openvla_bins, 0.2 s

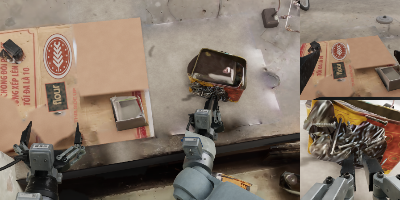R 188 -5 1134, 29 -75 60, 91 2 -41, 13. L -212 49 862, 0 -78 62, 100 2 3, 101. Camera 1078, 0 -38 -92

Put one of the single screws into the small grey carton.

128 128 128 128 128 128 24 128 128 128 128 128 128 255
